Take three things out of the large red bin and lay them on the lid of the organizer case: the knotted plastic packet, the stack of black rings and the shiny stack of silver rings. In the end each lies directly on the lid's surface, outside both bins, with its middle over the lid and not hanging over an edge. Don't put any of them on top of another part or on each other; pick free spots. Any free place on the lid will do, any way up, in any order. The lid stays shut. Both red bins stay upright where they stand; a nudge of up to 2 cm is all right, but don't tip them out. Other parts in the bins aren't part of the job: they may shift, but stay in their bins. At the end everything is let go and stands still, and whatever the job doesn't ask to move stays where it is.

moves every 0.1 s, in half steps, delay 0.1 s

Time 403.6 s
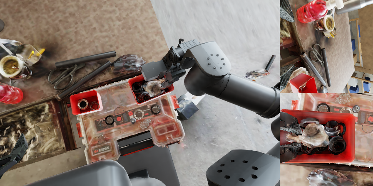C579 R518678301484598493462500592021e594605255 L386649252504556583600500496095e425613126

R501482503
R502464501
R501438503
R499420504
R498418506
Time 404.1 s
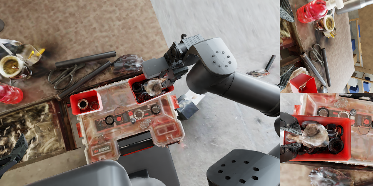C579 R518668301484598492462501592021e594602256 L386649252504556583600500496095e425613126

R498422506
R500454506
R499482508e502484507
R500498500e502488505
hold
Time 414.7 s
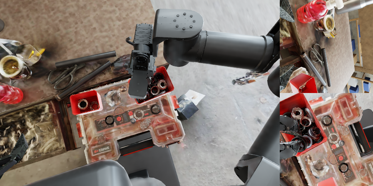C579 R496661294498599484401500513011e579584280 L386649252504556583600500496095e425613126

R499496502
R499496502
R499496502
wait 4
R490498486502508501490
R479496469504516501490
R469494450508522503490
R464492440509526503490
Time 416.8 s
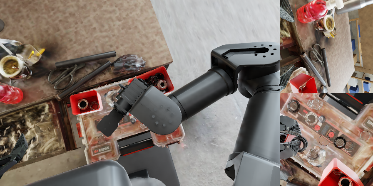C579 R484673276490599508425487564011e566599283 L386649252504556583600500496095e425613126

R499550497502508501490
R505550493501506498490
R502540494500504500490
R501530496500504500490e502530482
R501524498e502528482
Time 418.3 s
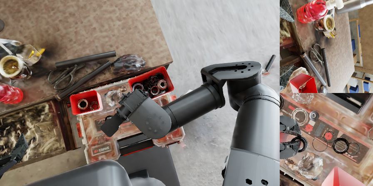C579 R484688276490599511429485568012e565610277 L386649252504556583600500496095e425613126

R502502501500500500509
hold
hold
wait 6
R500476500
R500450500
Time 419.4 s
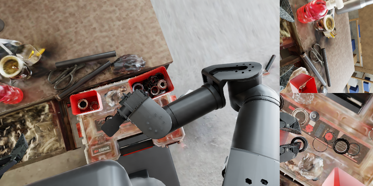C579 R484687276490599510429486569021e565609278 L386649252504556583600500496095e425613126

R497416503497508497500
R497398503493516495500
R508402520492518497526
R530416534493522495526
R550454544493522495520
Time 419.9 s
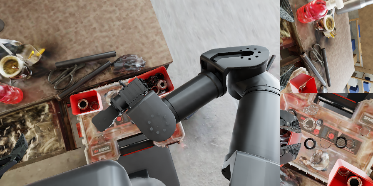C579 R489666277497600503439496579039e564601282 L386649252504556583600500496095e425613126

R554486545494514498508
R563504542495516496500e567480474
R564504540493516495500e558474475
R563498544495514496500
R564500547495516496500
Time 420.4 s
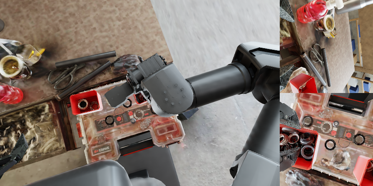C579 R503665288500600498449502586046e577594278 L386649252504556583600500496095e425613126

R561504537493516495500
R553504534495514496500
R543504528497510497500e524476487
R534502523497508497500e517476494
R528496521499506497500
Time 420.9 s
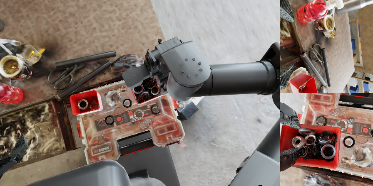C579 R515666295503600492458508590046e586590273 L386649252504556583600500496095e425613126

R515498512
R511500510
R512500509498502499500
R516500510
R512500507499504497500
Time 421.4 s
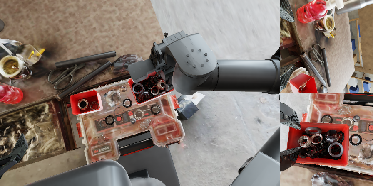C579 R519666298503600491460509591046e588588271 L386649252504556583600500496095e425613126

R511500506
R509500505e503486503
R509500505498502499500e504484501
R512498509
R506498507
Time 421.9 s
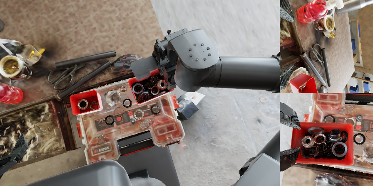C579 R521666299504599490462510592046e589587271 L386649252504556583600500496095e425613126

hold
hold
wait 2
R499522497
R499542497
R500562494
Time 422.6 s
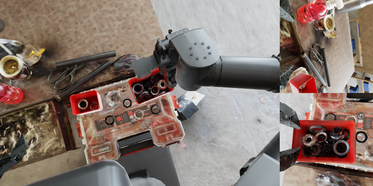C579 R521670300504600491462510592046e588587271 L386649252504556583600500496095e425613126

R499572496
R500548494
R500532494
R498530499
R501530496
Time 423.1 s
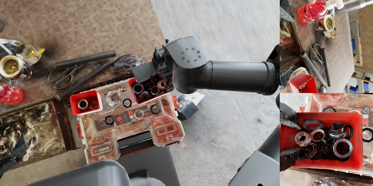C579 R521681300504599490462510592046e587592271 L386649252504556583600500496095e425613126

R501526496
R501514498500500500460
R499506497500500500460
R498502499500500500460
R498502499500500500460
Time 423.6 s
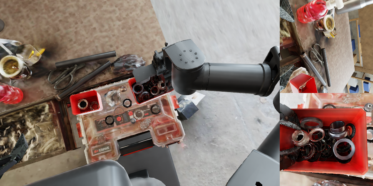C579 R522684300504599490462511592043e587593271 L386649252504556583600500496095e425613126

R498502499500500500460
R500484500
R500464500
R499432504
R499410508
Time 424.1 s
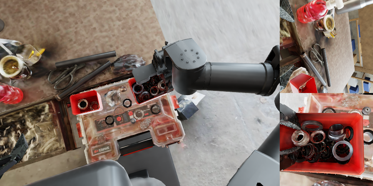C579 R522678298504599489462512592043e587591271 L386649252504556583600500496095e425613126

R498408510
R498414510
R499450508
R499482508
hold
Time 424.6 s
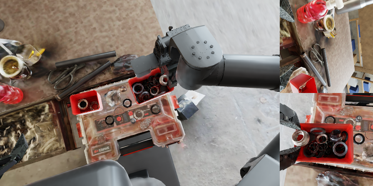C579 R521663300504599490462511592043e589585271 L386649252504556583600500496095e425613126

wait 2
R503498474498500499490
R507498445496498499490
R511502429495496496490
R514502426495498496490
R513502424494496498490
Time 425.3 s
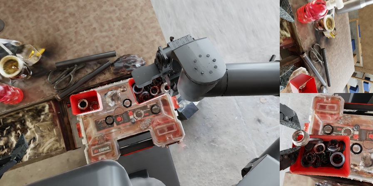C579 R523662287506599488461513591043e591585269 L386649252504556583600500496095e425613126

R508502450
R508506450
R510508438497500497490
R513510424495498496490
R506508449
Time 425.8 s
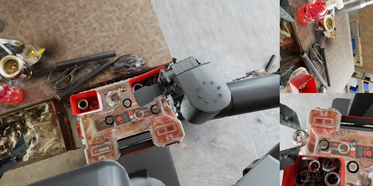C579 R526663272508599486461516591043e592586267 L386649252504556583600500496095e425613126

R505520453494496498490
R506536449494496498490
R509544435491496497490
R508526456492496497490
R501540479494496498490
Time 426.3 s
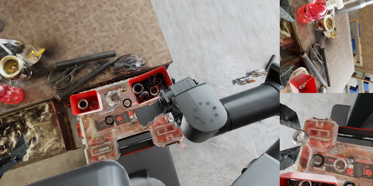C579 R528670260510598481459522589043e591590267 L386649252504556583600500496095e425613126

R498562493496498499490
R503574486493498495490
R502546488
R501540492
R499550497496498499490
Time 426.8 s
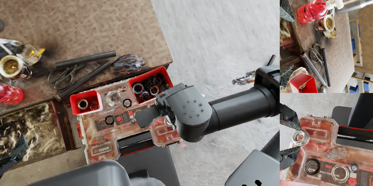C579 R527683260512597479458524588043e590595267 L386649252504556583600500496095e425613126

R502546494
R499532496
R499516497500498500514
R498506499500498500511e503510492
R498502499499500502509e503508492
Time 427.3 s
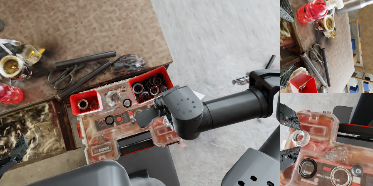C579 R528689260513597478457525587050e589598266 L386649252504556583600500496095e425613126

R500504494
R501502498
hold
hold
R500484500
R500468500
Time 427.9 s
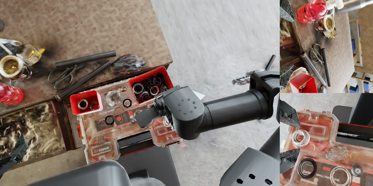C579 R527689259512597477457526587053e589598265 L386649252504556583600500496095e425613126

R501448504
R501432504
R498432506
R499438508
R500466506
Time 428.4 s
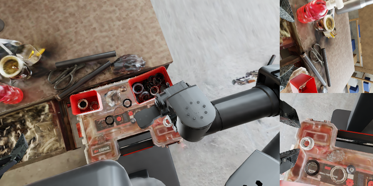C579 R527674258513596477457527586053e590593267 L386649252504556583600500496095e425613126

R500490506
hold
hold
hold
hold
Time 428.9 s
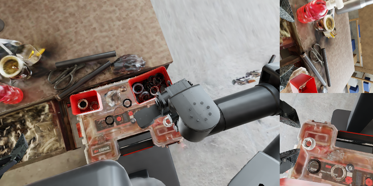C579 R527673259512597477457526587053e591591267 L386649252504556583600500496095e425613126

hold
hold
hold
hold
hold
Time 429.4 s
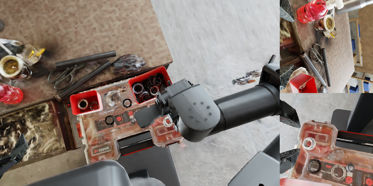C579 R527673259512597477458526587053e591591267 L386649252504556583600500496095e425613126

hold
hold
hold
hold
hold
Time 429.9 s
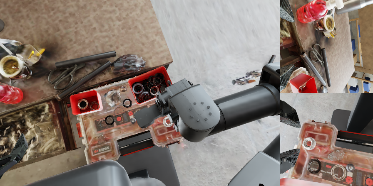C579 R527673259512597477458526587053e591591267 L386649252504556583600500496095e425613126

done
